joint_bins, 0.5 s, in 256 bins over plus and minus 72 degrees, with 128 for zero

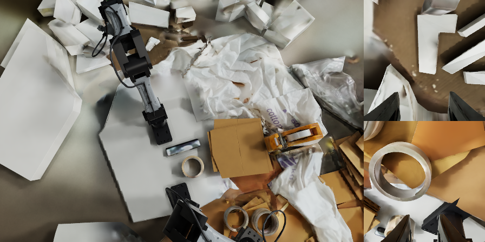R joints -45 82 71 -90 -7 10, 148 -312 180, -5 21 -98, -83 -55 -8, 26. L joints 94 109 88 -71 -1 -41, -32 536 114, -2 -5 -100, 69 72 -4, 46. Camera 20 -84 1113, 7 22 -97, 95 -30 0

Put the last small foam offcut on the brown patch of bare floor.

128 128 128 128 128 128 69 128 128 128 128 128 128 120
